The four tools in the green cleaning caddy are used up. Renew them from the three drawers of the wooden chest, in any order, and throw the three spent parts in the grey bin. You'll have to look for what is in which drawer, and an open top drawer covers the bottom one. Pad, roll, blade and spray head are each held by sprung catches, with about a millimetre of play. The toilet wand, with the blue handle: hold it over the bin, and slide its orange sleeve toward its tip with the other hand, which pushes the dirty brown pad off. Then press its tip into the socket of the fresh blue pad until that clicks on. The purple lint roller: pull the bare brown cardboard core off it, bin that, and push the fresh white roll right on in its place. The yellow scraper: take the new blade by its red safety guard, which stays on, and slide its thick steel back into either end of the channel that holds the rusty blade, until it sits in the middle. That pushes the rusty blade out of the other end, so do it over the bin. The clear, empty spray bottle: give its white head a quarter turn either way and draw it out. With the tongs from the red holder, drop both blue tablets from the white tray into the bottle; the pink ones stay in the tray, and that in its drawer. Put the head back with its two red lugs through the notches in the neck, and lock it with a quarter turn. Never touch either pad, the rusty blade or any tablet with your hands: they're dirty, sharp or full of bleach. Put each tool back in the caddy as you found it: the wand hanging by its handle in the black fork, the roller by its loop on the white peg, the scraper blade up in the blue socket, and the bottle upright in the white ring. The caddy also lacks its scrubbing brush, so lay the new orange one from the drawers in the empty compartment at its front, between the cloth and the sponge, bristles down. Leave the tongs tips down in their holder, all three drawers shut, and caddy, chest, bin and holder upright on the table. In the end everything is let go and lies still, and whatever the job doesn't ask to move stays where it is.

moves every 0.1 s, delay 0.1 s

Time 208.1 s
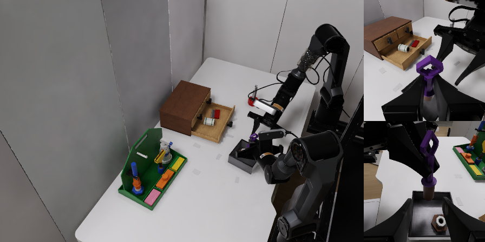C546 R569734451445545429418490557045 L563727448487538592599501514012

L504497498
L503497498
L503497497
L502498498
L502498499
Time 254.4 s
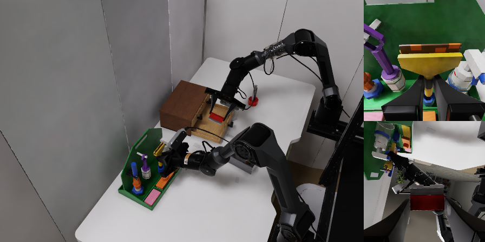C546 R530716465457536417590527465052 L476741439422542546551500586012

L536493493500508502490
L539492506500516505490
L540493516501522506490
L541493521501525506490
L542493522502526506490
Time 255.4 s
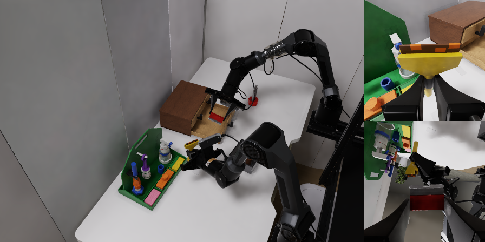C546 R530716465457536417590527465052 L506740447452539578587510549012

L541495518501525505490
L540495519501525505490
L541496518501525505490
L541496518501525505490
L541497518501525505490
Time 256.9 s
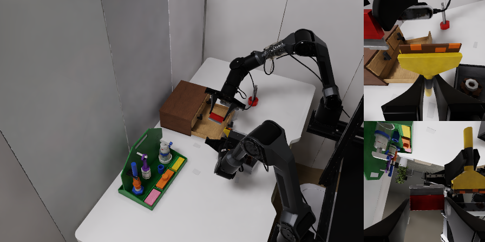C546 R530716465457536417590527465052 L543739462516538591593526473013

L513501504500506499490
L513500505500506499490
L512501505500506499490
L509501503500504499490
L506501502
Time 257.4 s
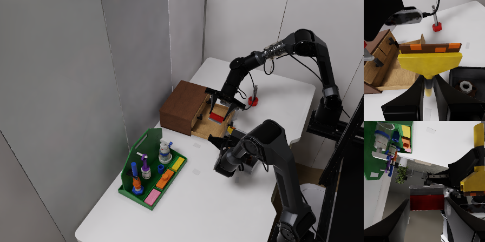C546 R530716465457536417590527465052 L547739463522538590590527466013

L505501501
L504500501
L504500501
L504501501
L503501501
L502500501
hold
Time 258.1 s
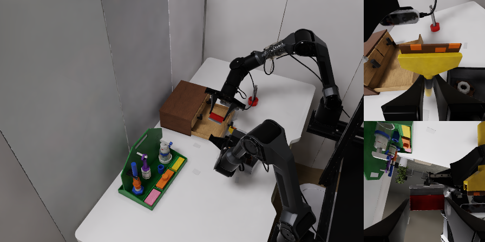C546 R530716465457536417590527465052 L548740463523538589590526465013

hold
hold
hold
hold
hold
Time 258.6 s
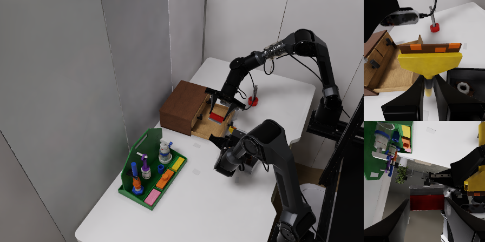C546 R530716465457536417590527465052 L548739463524538589590526465013

hold
R506501499
R510501497
R512501496
R509500497
R507500498
R507501498
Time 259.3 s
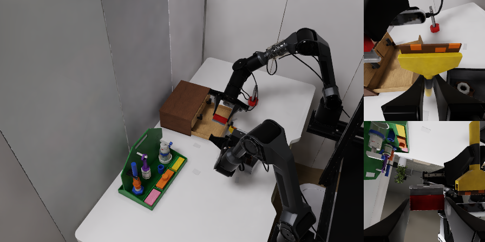C546 R534717464457536417590527466052 L548739463524538589590526465013

R507502498501500500490
R507502498
R506502499
R503502500
R501501500
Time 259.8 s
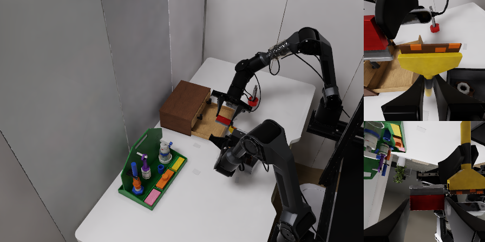C546 R537717463458536416590527466052 L548739463524538589590526465013

hold
hold
R502501501502502500490
R503502501504504500490
R505503500504503500490
R506503499503502500490
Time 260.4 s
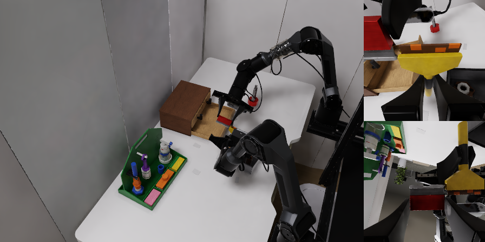C546 R538717463457538418590527465052 L548739463524538589590526465013

R507503498
R508503498
R509504497
R510504497
R512505496 L498500500
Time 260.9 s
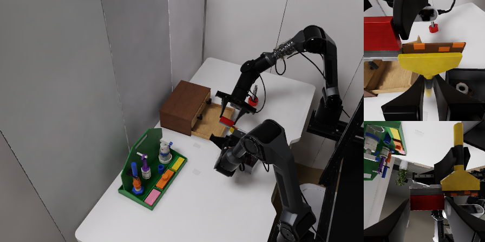C546 R540718462455539420589529464052 L549739463525538589589526464013

R515506494 L497499500
R517507492 L497499500
R516507493 L497499500
R511505496 L498499500
R510505496 L498499500
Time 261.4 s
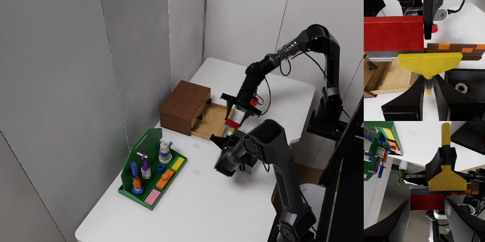C546 R545719460455539420589529464052 L549740463525538589589526463013

R510505496 L498499500
R511506496
R512506495
R511506496
R511506497
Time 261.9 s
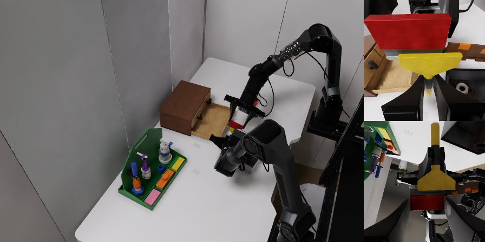C546 R548720459455539419589529464052 L549739463525538589590526464013

R508505498
R506504499
R504503500
R502502500
R501502501
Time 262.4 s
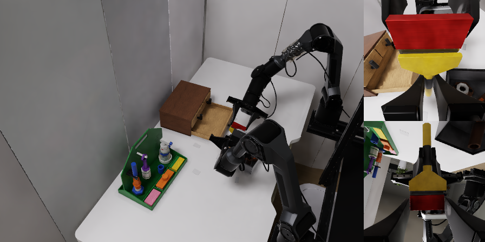C546 R551721458456539419589528465052 L548739463524538589590526465013

R501502501
R501502501
R501502501
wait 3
R500501501500500499514
R500501501500500499512
R500501500500500499507
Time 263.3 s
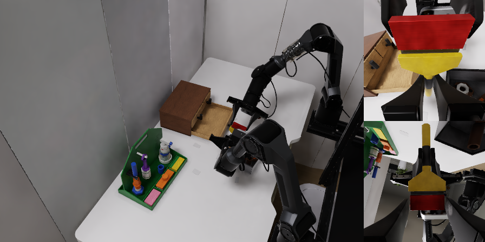C546 R551721458456539419589529465059 L548739463524538589590526465013

hold
hold
hold
R500500500499500500505
R500500500499500500505
hold
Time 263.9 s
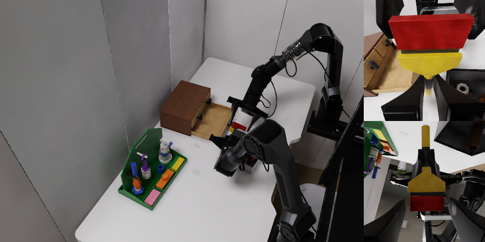C546 R551722458456539419589529465066 L548739463524538589590526465013

hold
hold
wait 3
R508497512501499500500
R516494524503498499500
R519492529504497499500
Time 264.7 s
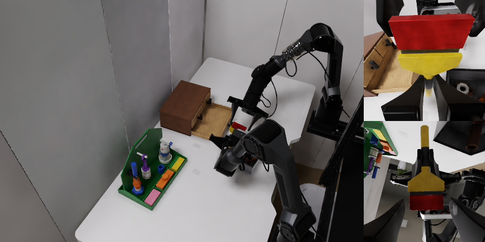C546 R552721460456539419589528465067 L548739463524538589590526465013

R522503520510492499500
R523515510515488499500
R523524505519486499495
R520526505520485500495
R516526507522486501494 L492500497500496499490
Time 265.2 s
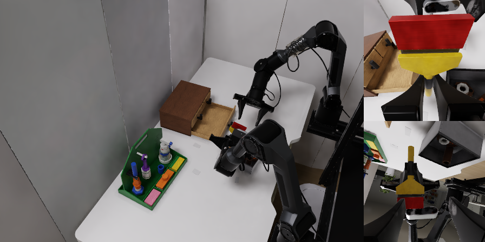C546 R562726466468552421594529482064 L548739463524538589590526465013

R513526509522486502500 L484500495500491498490
R510525512522486503500 L477499492500487497490
R508523514522485504500 L474500490500484496490
R505522516522485505495 L473500489500483495490
R503522518522485506495 L472501489500483495490
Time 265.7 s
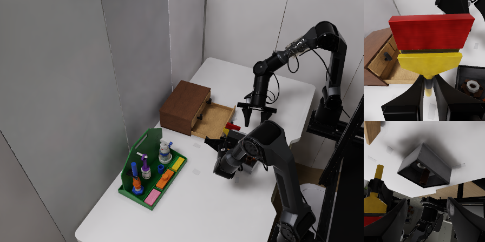C546 R569736469485572432594531511058 L541738462513537592594525477013

R501521520522485506495 L472501489501483495490
R499519521522485507500 L472501488500482496490
R496517522522485508495 L473500488500482496490
R493515522521485508500 L472500488501483496490
R490513523520485509500 L472500488501483495490
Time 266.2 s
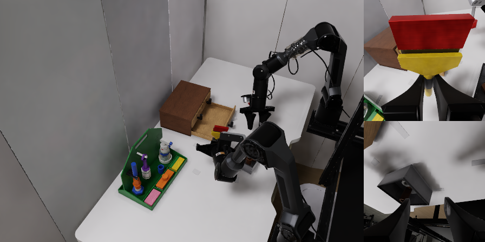C546 R572744476493587451587529540050 L529738458493536593598520499013

R488511523520485510500 L472501487501483495490
R485509523520485511495 L473501488501483495490
R483507522520484511495 L472501487500482495490
R479504521519484512495 L472501487500482495490
R477502520518483512500 L472501487500482495490
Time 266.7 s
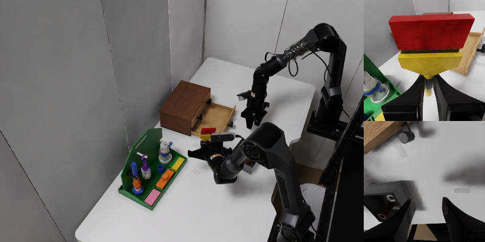C546 R571749484494596472572523565044 L518737454474535590596516522013

R475499518518483513500 L472501487501483495490
R474498517517483513500 L472500487501483495490
R471495515517482513494 L471499487501483495490
R469494513516482514494 L470498488502482495490
R468491510515482514495 L469497489502482496490
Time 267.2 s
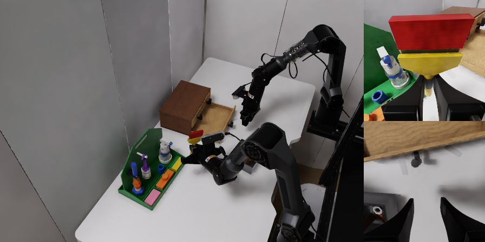C546 R566750491487599492551513585038 L507737450456537582590511543013

R467490508515481515500 L469496489503482496490
R466497505514481515500 L469496489502482496490
R465504503513482515500 L470497489502483496490
R464515504508488512500 L471497490501483497490
R464523506505493510500 L472497490501484497490
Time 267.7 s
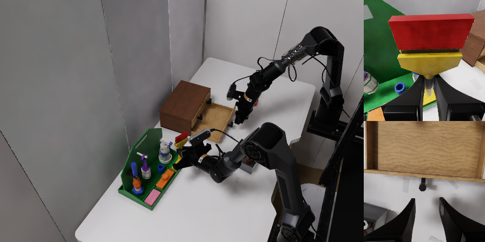C546 R556751495474596506528501596035 L494737445440539570577505564013

R472517504502496508500 L481498494501489498490
R465505507501498509500 L483500495501490498490
R456495512501499511500 L482500494501489498490
R455492513501499511500 L483501495501490497490
R453491514501498512500 L483503494500489497490
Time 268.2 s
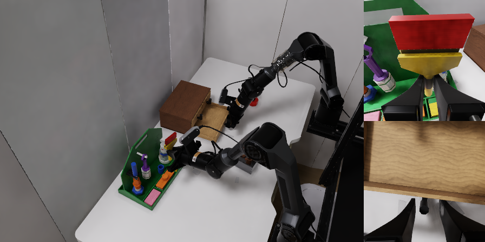C546 R547759498469595509525499597035 L485735441429539559565503576013

R453490514501498511500 L483505494500489497490
R454490514502497511500 L484505495500490497490
R466491509501497509500 L490505497500494498490
R471491507501498508500 L493509499500495498490
R471490506501498508500 L494512499500496498490
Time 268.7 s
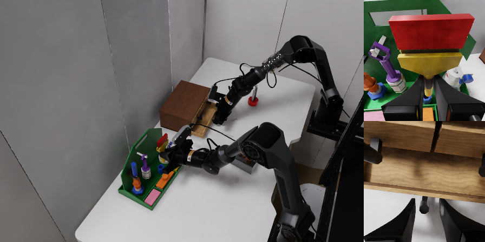C546 R534759504463592510525499597035 L479735439423541550555501584013

R471490506500498507500 L493514499500496498490
R473490506500498507500 L494513499500497499490
R479491504500498506500 L496509500
R482492503500499505500 L497507500
R483492503501498504500 L497506501
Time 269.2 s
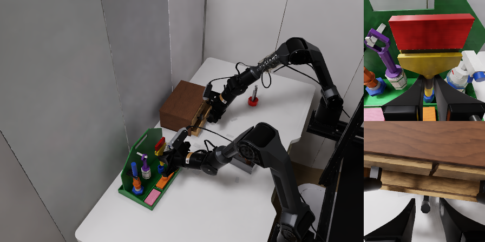C546 R528758506460591510525500597035 L477739438423543547552500586013

R482491503501499504500 L497507501
R482491504500499504500 L497507501
R482491504500499505500 L497507501
R484491504500498505500 L497505501
R487491502500499505500 L497503501
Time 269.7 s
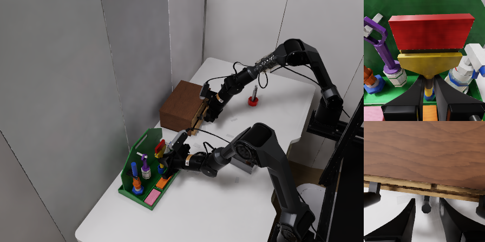C546 R525758507460591510525500597035 L477742438423544546551501586013

R488492501501499504500 L497500501
R489492501501499504500 L498499502
R490492501500499504500 L498499502
R490492501500499504500 L498499501
R491492501500499504500 L498499501
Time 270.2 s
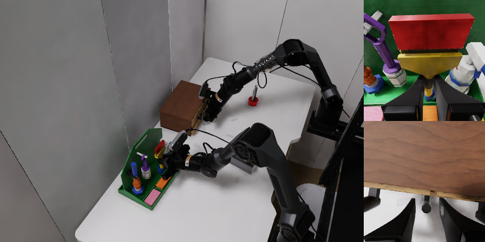C546 R524758507459591510524500597035 L477743438422543546551501586013

R492494500500499504500
R495496500
R496497500
R498498500
R499498500
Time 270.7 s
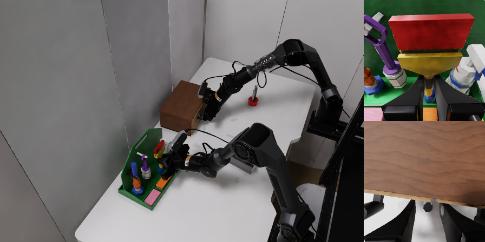C546 R522757508457590510524501597035 L476743438422542546551500586013

R499498500
R499498500
R499498500
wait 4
R511492495 L500502501
R522484489 L501503501
R529483488 L501503501
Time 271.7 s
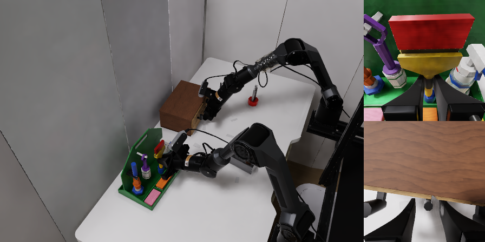C546 R523755507455589509523501597035 L476743438422542546551500586013

R530486488500501496500 L501502501
R526490489500501495500 L501502501
R523492491500501495500 L501502502
R523496493501502494500 L501502502
R522499494501502494500 L501502502
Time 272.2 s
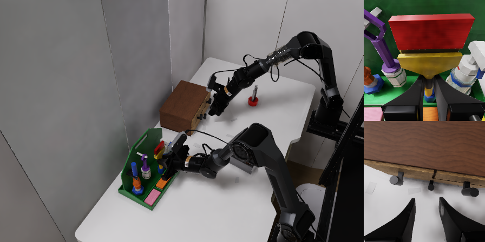C546 R529745504451587509522502597035 L476744438422542546551500586013

R520501495501502494500 L501502502
R518502496501501494500 L502502502
R518503497501501493500 L502502502
R516505498501501493500 L502505502
R515508498500502494500 L502508502
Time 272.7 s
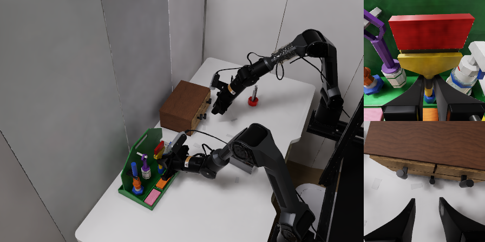C546 R532742502451587509523502597035 L476744438421541546550500586013

R513509498500502494500 L502508502
R513509498500502494500 L503508501
R511508498500501494500 L504508501
R511508498500501494500 L504508501
R510507499500501495500 L504508500
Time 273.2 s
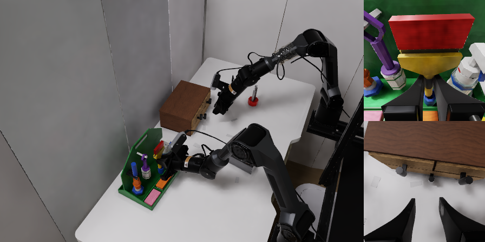C546 R533742502453588510523502597035 L475744439421540546550500586013

R507506499500501497500 L504508500
R504504500 L504508500
R501501500 L504507500
L504507500
L503507500
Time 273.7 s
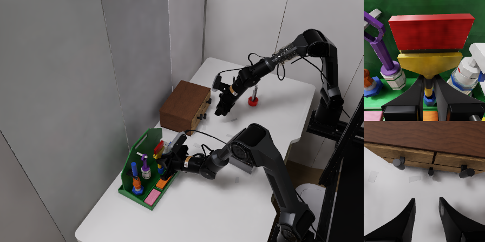C546 R535744502456589510524501597035 L475744439421540546550500586013

L503506500
L503506500
L503506500
L503506500
L503505500
L504505500
L505505500
L505505499
L506504498
L505505497
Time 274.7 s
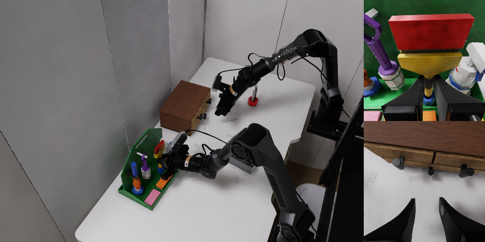C546 R535744502456589510524501597035 L476744440421540547551500586013

L505505497
L504505497
L504504498
L503501498
L502498499
L502498499
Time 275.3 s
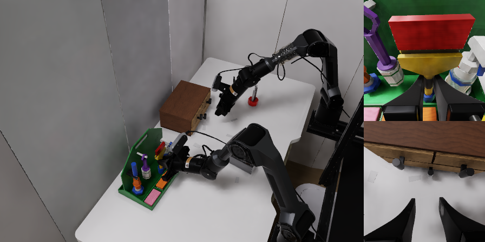C546 R535744502456589510524501597035 L476746439421541546551500586013

L502498499
L502498499
L501497500
L501505500
L500513500
L500515500
L500514500
L500509499
L500505499
L500504499499500500514
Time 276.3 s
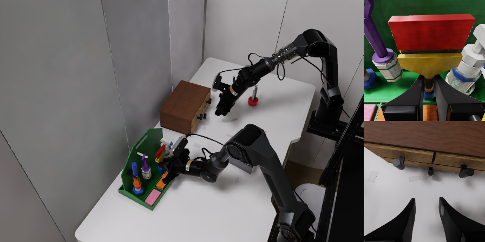C546 R535744502456589510524501597035 L476750439421541546550500587013

L500503500
L499502500499500500496
L492491499502499503488
L492489500502499504494
L494489502502500503500
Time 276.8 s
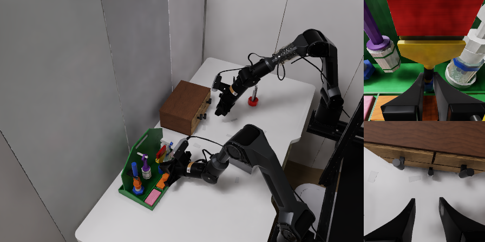C546 R535744502456589510524501597035 L478754438423545545550500586013

L494490502502500503500
L495491502502500503500
L495491502502500503518
L495491502502500503517
L496493501501499502508
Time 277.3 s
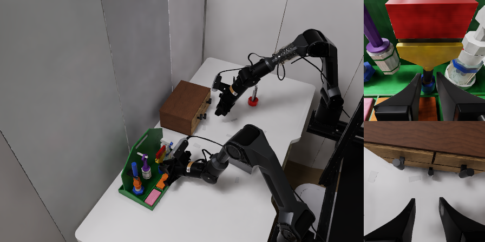C546 R535744502456589510524501597035 L478753439423543546551500586026

L498496499
L499498498
hold
L500501498
hold
